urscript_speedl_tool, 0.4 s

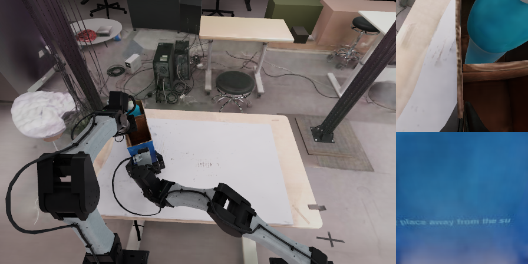R -213 738 476, -33 21 92, 94 -3 34, 98. L -290 646 557, -21 81 55, 94 0 35, 3. Camera 796, 2 77 64, 100 -2 0

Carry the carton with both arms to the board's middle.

speedl(in_tool([0.000, -0.001, 0.002, -0.01, 0.01, 0.00]), a=5) # right
rq_move(0) # right
speedl(in_tool([0.000, 0.000, 0.000, 0.00, 0.00, 0.00]), a=5) # left
rq_move(255) # left
